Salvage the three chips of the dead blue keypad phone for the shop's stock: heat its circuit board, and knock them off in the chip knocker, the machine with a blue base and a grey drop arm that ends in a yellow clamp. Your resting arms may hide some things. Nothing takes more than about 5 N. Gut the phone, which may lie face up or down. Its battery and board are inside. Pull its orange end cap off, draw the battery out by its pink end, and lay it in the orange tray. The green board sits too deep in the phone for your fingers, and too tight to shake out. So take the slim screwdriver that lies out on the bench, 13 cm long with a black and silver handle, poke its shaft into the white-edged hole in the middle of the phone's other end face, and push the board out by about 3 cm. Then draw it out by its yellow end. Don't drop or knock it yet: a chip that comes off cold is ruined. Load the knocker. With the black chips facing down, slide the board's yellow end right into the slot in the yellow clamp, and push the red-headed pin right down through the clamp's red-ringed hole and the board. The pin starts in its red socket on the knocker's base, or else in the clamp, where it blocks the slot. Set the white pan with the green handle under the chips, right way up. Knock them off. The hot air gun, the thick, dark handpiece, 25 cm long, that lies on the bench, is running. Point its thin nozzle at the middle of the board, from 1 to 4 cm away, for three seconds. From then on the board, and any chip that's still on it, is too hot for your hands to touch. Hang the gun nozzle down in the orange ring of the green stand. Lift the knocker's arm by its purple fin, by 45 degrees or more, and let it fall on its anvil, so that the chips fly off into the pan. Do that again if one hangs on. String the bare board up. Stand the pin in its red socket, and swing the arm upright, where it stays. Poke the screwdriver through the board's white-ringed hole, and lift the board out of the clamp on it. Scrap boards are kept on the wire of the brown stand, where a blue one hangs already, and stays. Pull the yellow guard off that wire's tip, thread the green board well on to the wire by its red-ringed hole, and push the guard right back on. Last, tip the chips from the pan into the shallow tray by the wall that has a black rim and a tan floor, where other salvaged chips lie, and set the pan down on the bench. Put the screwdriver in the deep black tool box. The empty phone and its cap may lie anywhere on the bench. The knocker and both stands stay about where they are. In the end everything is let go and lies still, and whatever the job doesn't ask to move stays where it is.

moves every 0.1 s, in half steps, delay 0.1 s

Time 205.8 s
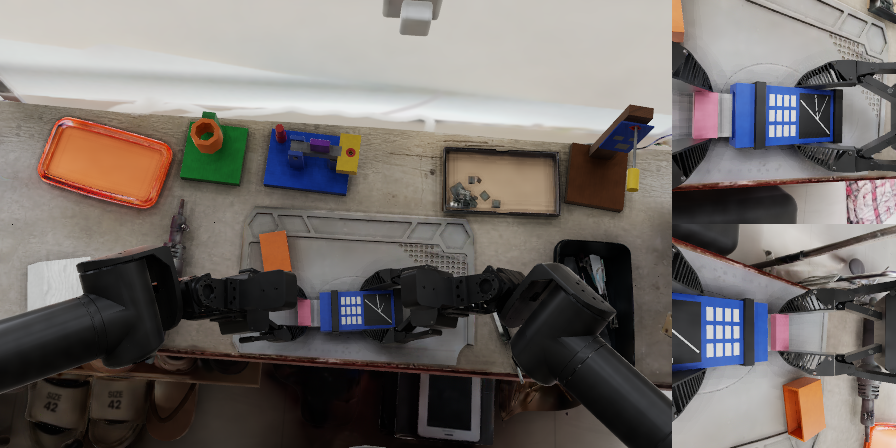C575 R510783293426567496495500600058e601706231 L484783292558582502503500400039e397676252

L440502498
L442498498
L448494497
L466496498
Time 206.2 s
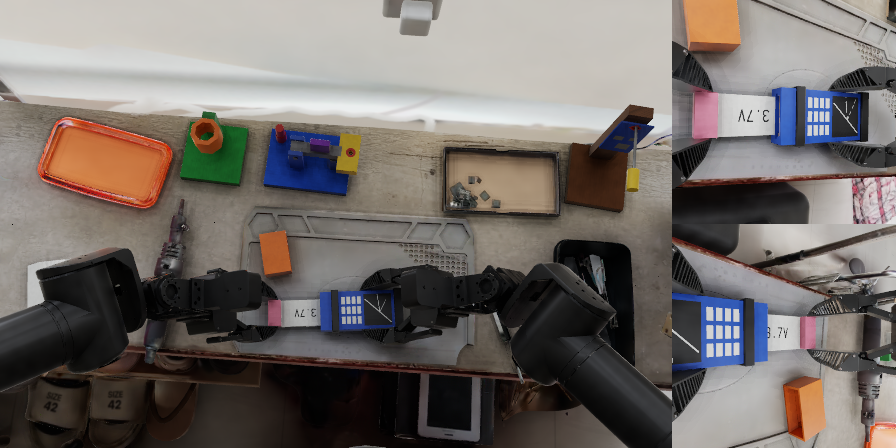C575 R510783293426567496495500600058e601706231 L473783292558582502504500400039e392673248

L480466499
L484436499
L490450505
L500480506
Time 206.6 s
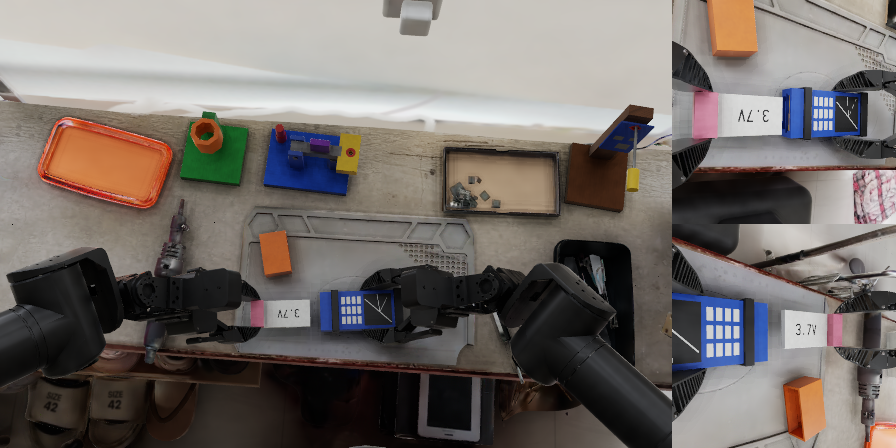C575 R510783293426567496495500600058e601706231 L469776291557582502504500400040e389668244

hold
hold
hold
R500500500500500500520 L487492509500484500490
R500500500500500500520 L473486520500468500490
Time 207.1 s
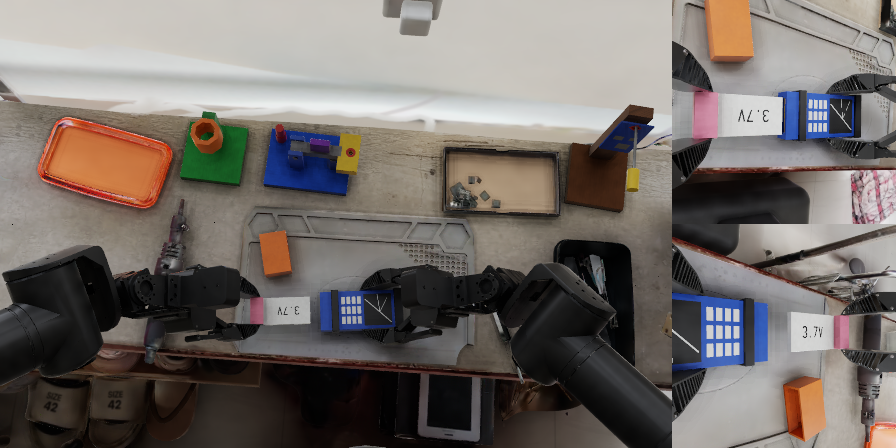C575 R510783293426567496495500600058e601706231 L468775292557582503506500400040e388667243

R500500500500500500518 L463484522500462502490
R500500500500500500509 L467484518498462500490
R502470500500498500500 L471484518500466500490
R504440500502496500500 L471486516500468500490
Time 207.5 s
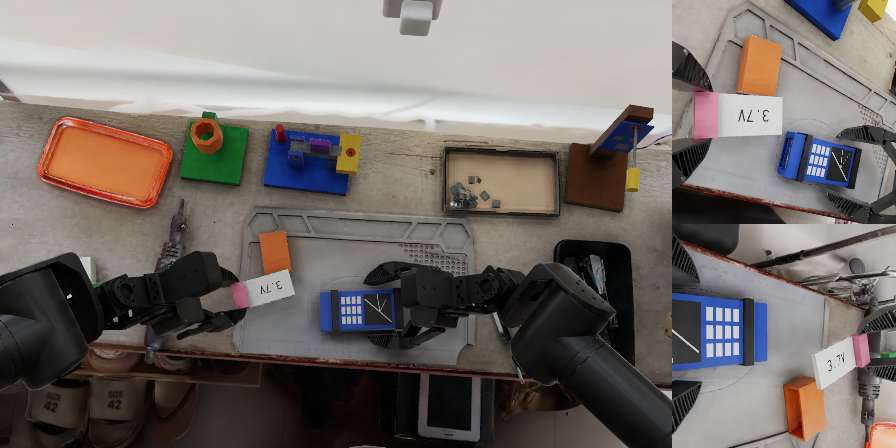C575 R510783293426568496495500600077e601706231 L462771297554582518532500405040e385663239

R502436502 L481490509500476500490
R512464499506484498500 L475490514500474500490
R526486496508472496500 L471486518500466500490
R534498502510466493493 L463484520500462500490
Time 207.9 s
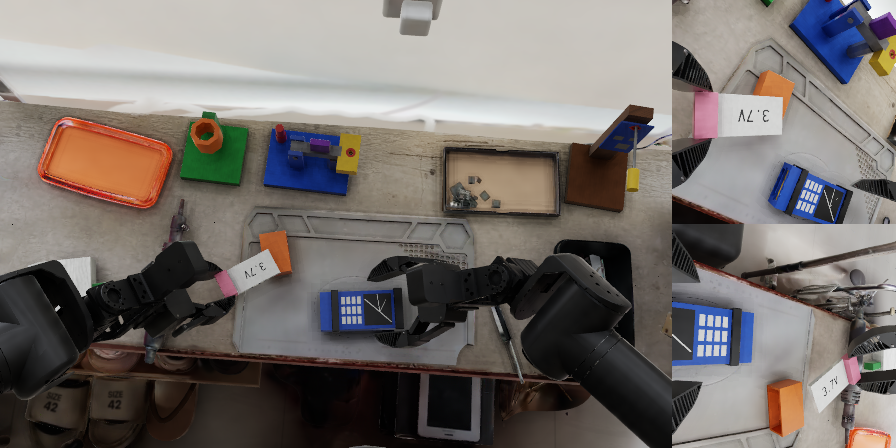C575 R512774293427568492487497599077e606703232 L457769301549582529551500414040e383661235

R538504500509466491493 L469484520500464500490
R538504500511466491491 L467488522500462500490
R538504500511466491494 L467490522500462500490
R538504500509466491492 L465492524498462500490
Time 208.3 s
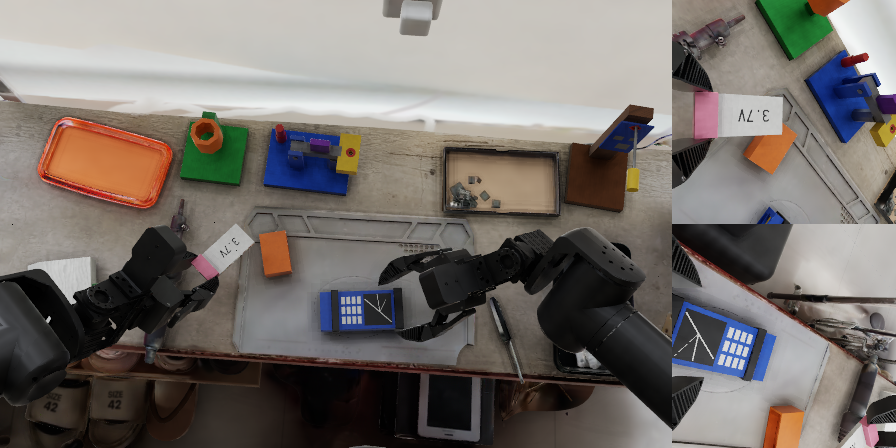C575 R519774292435573480462491592070e607699239 L450766306539582542573500432039e381659233

R538502500510466493494 L468492526500464500490
R536502500510466493493 L468494528500464500490
R536504500509466491495 L468498528500462500490
R534502502509466491493 L468500532500462500490
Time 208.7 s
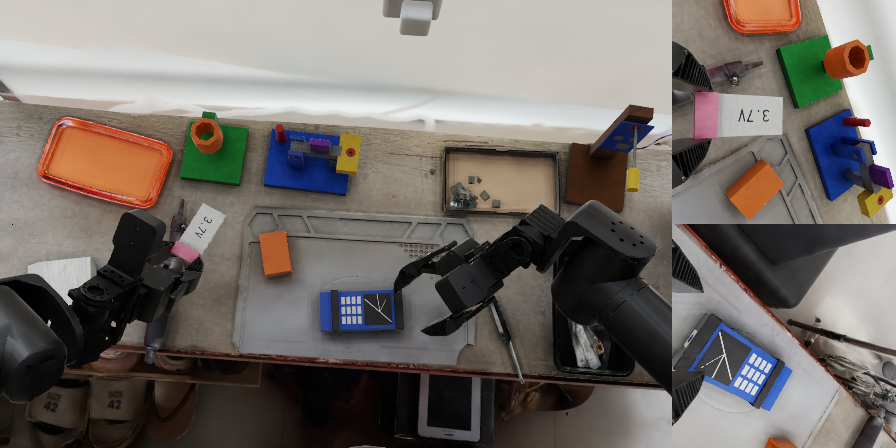C575 R527774292445578471440488579062e606696245 L443764311526582550589500454039e381658232

R534502502510466493495 L470502532500462500490
R536502500510466493493 L468504534500462500490
R538502500509466491495 L468506534500462500490
R536502500511464491493 L466508536500462500490
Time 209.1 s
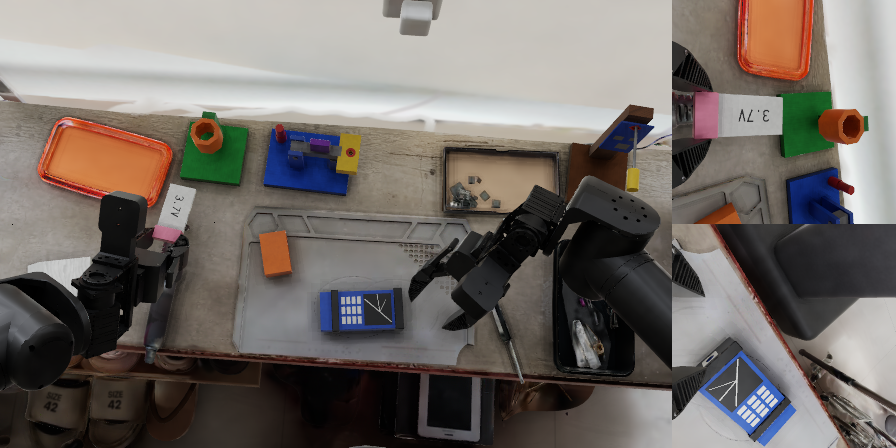C575 R534774292457583464422486561056e604693251 L436764318511582556598500481039e383661235

R534502502512464493494 L468510536502462500490
R536502500510466493492 L468514538502462500490
R538502500509466491494 L470518538500462500490
R536502500509466491493 L468518540500462500490
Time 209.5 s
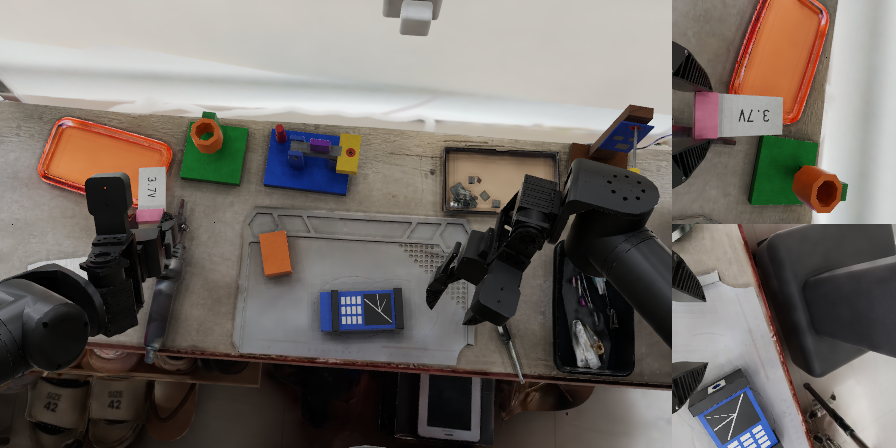C575 R541774292471588462409487538048e601690257 L429766325495582557600500509039e385665239

R534500500510466493495 L469518542500462500490
R536500500510466493493 L467520542500462502490
R536502502510464493495 L467520542500462500490
R534502502510464493493 L466520540500462500490
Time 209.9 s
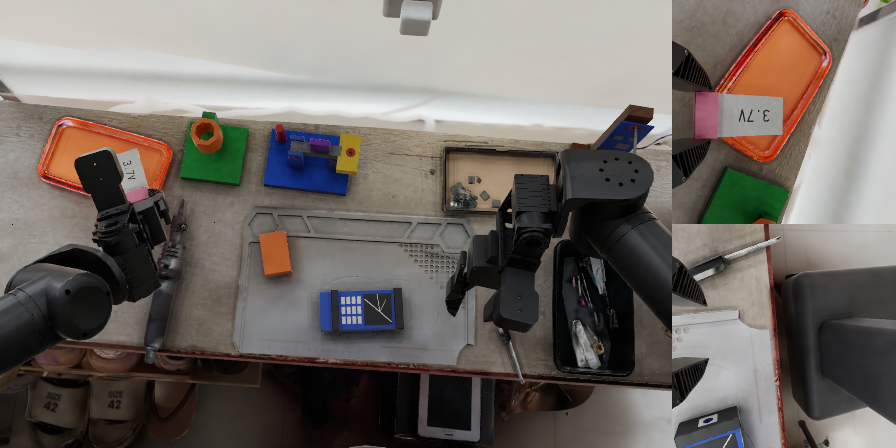C575 R549775291486592463401490513041e599688261 L423770334480582553594500535039e391671245

R534500500509466491495 L465520542500460502490
R534500500510466493493 L469520542500460500490
R532498498510466493495 L468520540500462500490
R518498499506480496500 L476512526500478500490
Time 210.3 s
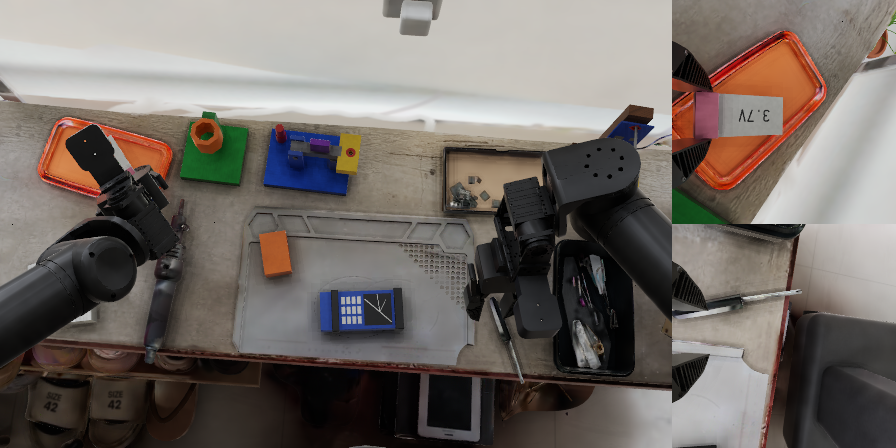C575 R557775292499595468401495488034e598686263 L416774342466582546580500560039e398678252

R516500499506480498494 L483516519500484500490
R524500498508476496495 L481520519500482502490
R520498499506478496500 L487520517500482502490
R508498499502488500500e507484510 L491520509500490500490
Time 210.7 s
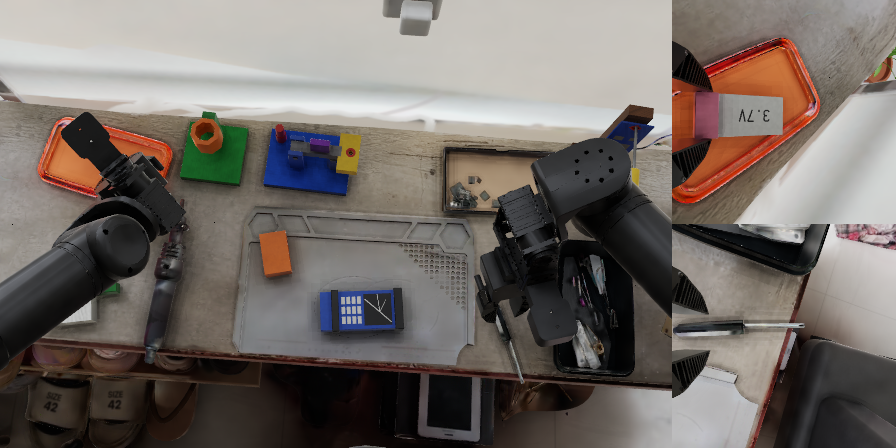C575 R561775292507596473404500473029e599684264 L413777346460582541572500570039e404682256

Re505482510 L494520502
R504498502 L496520496
L498518496
L498518498
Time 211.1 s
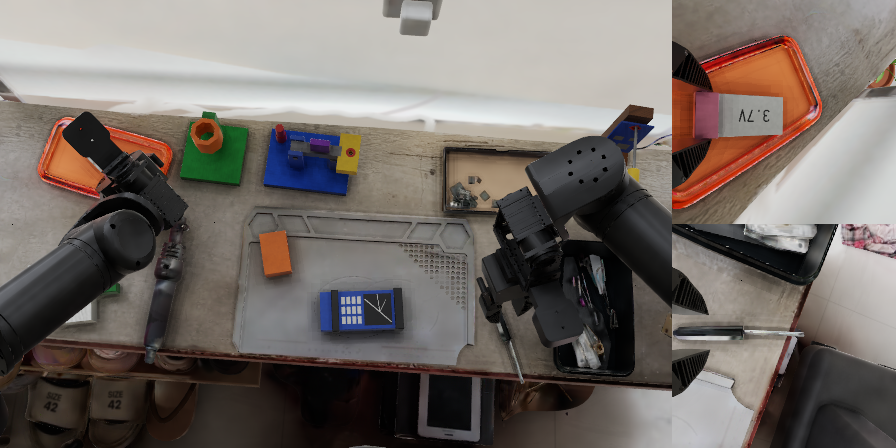C575 R562775292508596474405500470028e600682265 L412780348459582540570500572039e407684258

L498520498
L498518496
Re502488506 L498512494500498502514
Re502488506 L500506496500498500513
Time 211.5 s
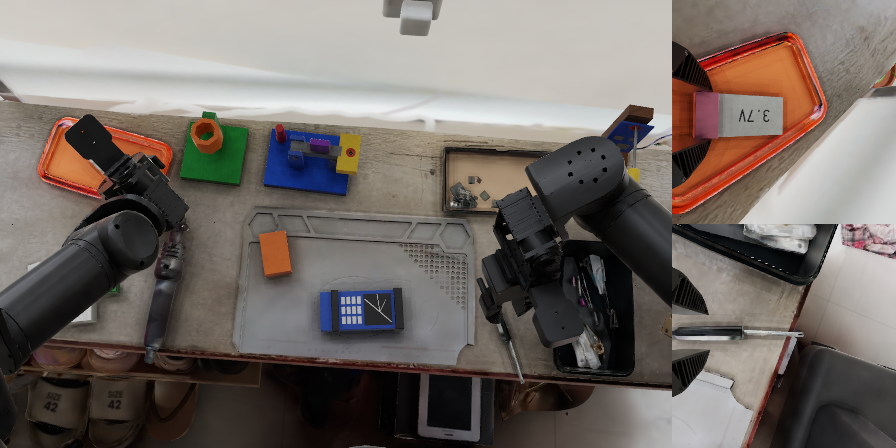C575 R562775292508596474405499470028e600682265 L412783348459582540569499572040e408685258

L500504496500500500512
L498504496500500500506
L498504496
L498504496
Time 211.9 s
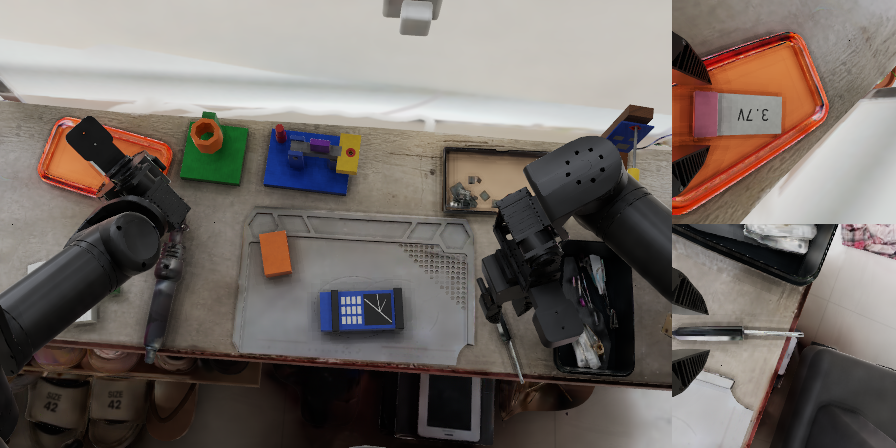C575 R562775292508596474405500469028e600681265 L412783348459582540569499572051e409685258

L498502498
hold
hold
hold
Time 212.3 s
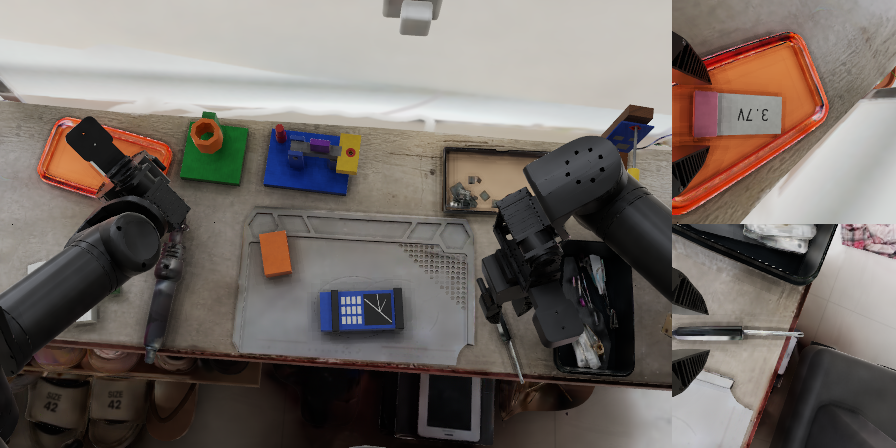C575 R562775292508596474405500469028e600681265 L412783348459582540569499572051e408685258

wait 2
R501522492500500500495 L504472494500504500500
R503542486500500500495 L509444491500506500500
R503540484 L510440499502506500500
R499534492 L534456492504520498500
R500536500 L550472473506532498500
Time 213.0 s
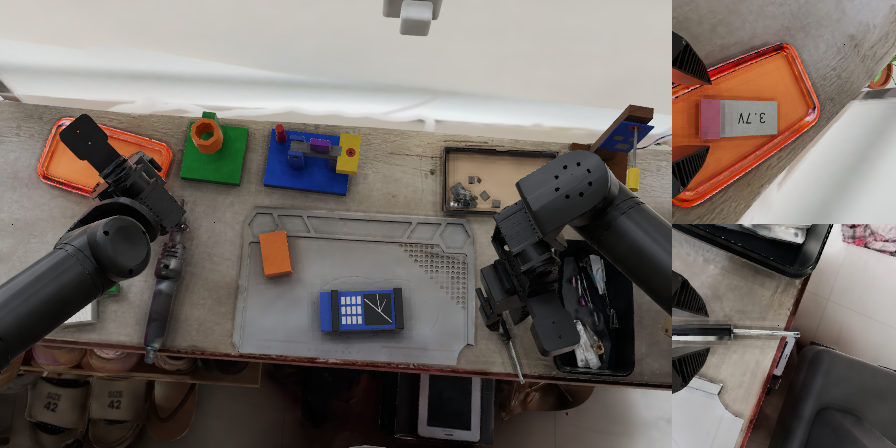C575 R562781289508596474405499469024e599683264 L413775345461582542572500569052e402681255

R500524498 L559482458504538498500
R500508498e499492508 L563486454504538498500
Re501488510 L559484456504538498500
R504498502 L559484454504538498500
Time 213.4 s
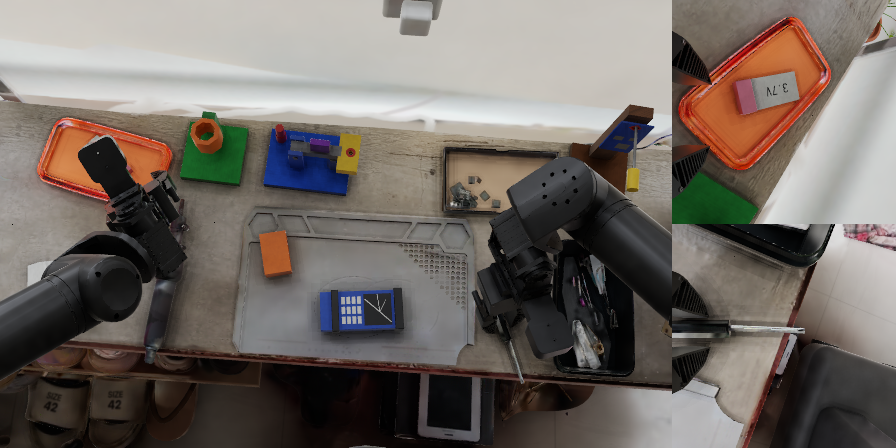C575 R562785289507596474405499470024e597684265 L424772338474581553588497548052e395677249

R502500500500498498476 L557484454504538498500
R500500500500500498476 L559484454504538498500
R500500500500500500483 L557484454504538498500
R502500500500500500487 L559484454504538498500
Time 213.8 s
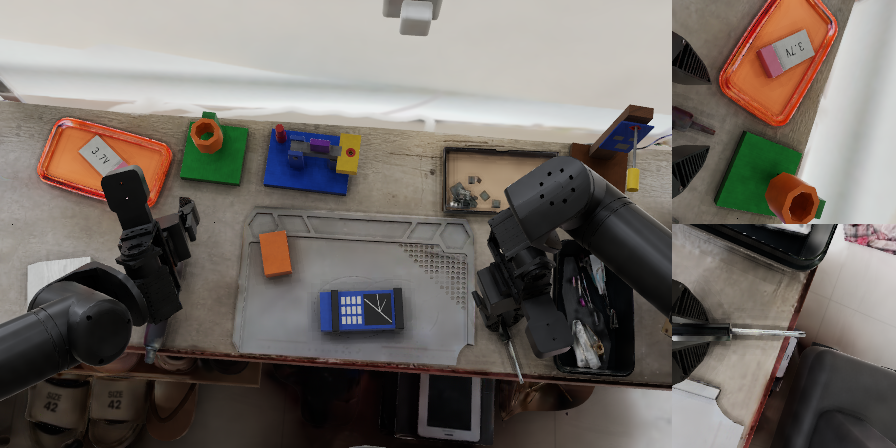C575 R562785289508596474405500469014e597683266 L436769329490579560597495522052e390673243

R502500500500500500487 L557484456504536498500
R500500500500500500487 L557486456504538496500
R500474500500506500490 L557488458504538498500
R498448502500512500490 L554488461504536500500
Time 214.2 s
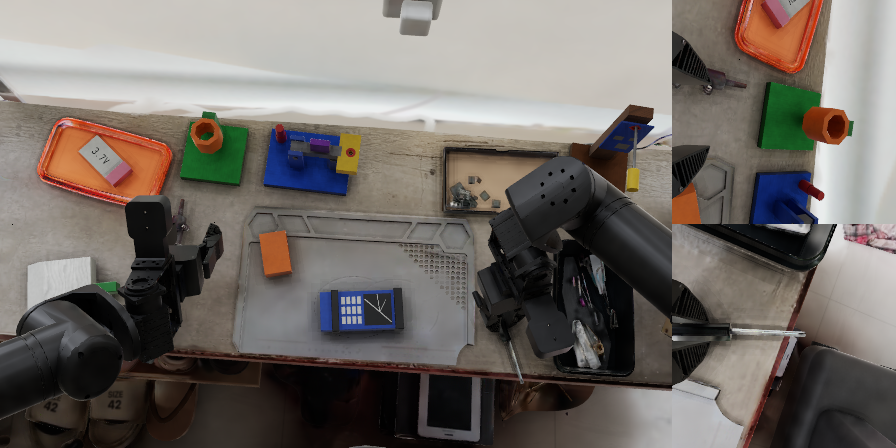C575 R562784289508596473405500470014e598683265 L447766320508577563600493495052e387669239

R496462506502524500490e536480492 L560488466504536498500
R491488509502532500490e527490488 L556488470506536498500
R496502502500534500490 L556490472506538498505
R494504500500536500490 L554494471504538498505
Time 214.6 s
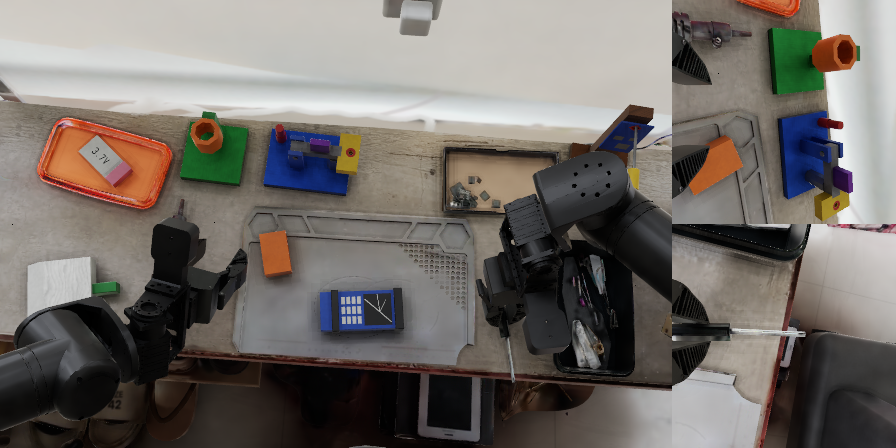C575 R561779290503596473401500488014e604681263 L459765312526576560595493469052e385667237

R494502502500538500490 L555496477506536498507
R490502501500536502490 L555498479506536498500
R492502502500536502490 L557500478506538498506
R490502503500536502490 L555500483506538498500
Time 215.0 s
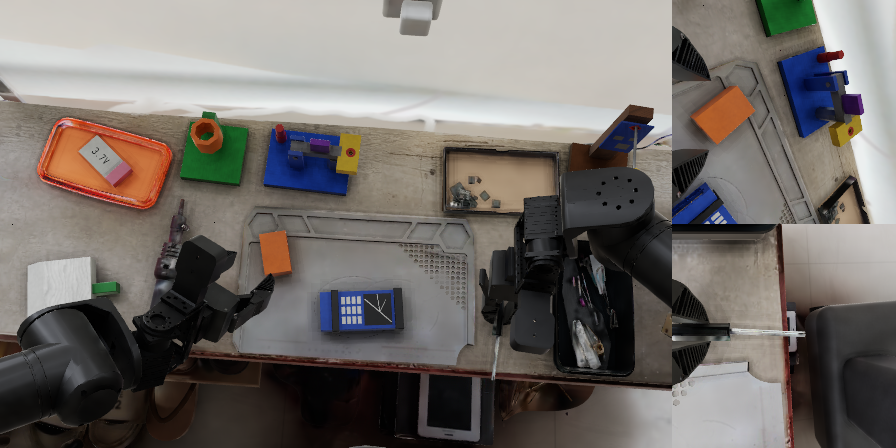C575 R560779291496596473401500515014e609682258 L470766306542573553583493444058e386668238

R490502503500536500490 L555504485506536498507
R490502501500536500490 L555506488506536498505
R490500501500538502490 L555508488504536498508
R492500502500538502490 L554508491506536500506
